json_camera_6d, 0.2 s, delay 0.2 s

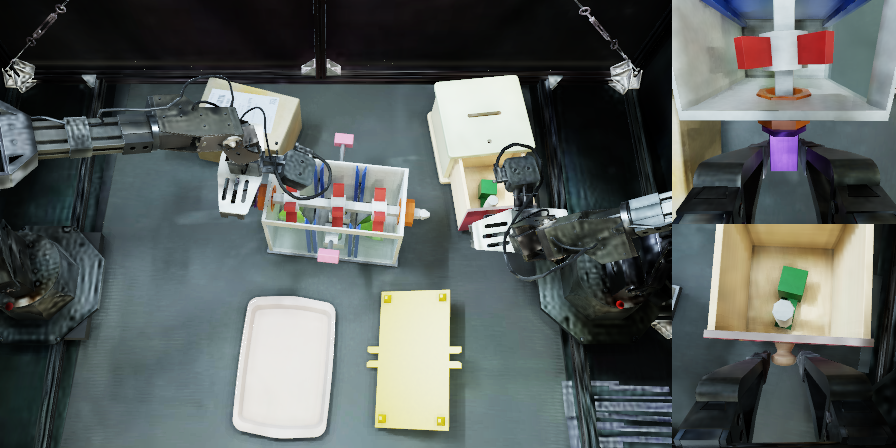R 274 4 1082, -9 -10 99, 99 -12 8, 24. L -152 -50 1053, 0 37 93, -11 92 -36, 24. Camera 1066, 0 -37 -93
{"right": {"position": [0.274, 0.004, 1.082], "rotation": [-0.114, -0.987, -0.110, 0.989, -0.123, 0.078], "gripper": 0.024}, "left": {"position": [-0.152, -0.050, 1.053], "rotation": [0.994, 0.106, -0.038, -0.113, 0.924, -0.365], "gripper": 0.024}}

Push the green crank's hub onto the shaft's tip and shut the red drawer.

{"right": {"position": [0.278, 0.004, 1.068], "rotation": [-0.116, -0.988, -0.105, 0.991, -0.122, 0.060], "gripper": 0.045}, "left": {"position": [-0.152, -0.050, 1.053], "rotation": [0.994, 0.106, -0.040, -0.113, 0.924, -0.364], "gripper": 0.000}}
